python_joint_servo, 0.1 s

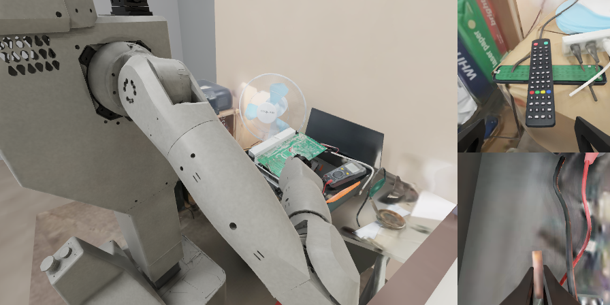R joints 12 -61 15 113 -88 -36 -43, 476 -403 21, 52 -7 -85, -13 -99 0, 8. L joints -16 6 -16 -93 3 13 -28, 516 160 -103, 89 19 -41, 13 -97 -18, 80. Camera -240 -600 638, 64 55 -54, 65 -76 0
right.servo_j([0.206, -1.060, 0.256, 1.977, -1.542, -0.621, -0.754])
right.gripper.move(0.008)
left.servo_j([-0.274, 0.105, -0.281, -1.623, 0.050, 0.223, -0.484])
left.gripper.move(0.080)

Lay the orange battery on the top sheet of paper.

right.servo_j([0.233, -1.077, 0.228, 2.007, -1.538, -0.587, -0.752])
right.gripper.move(0.002)
left.gripper.move(0.081)
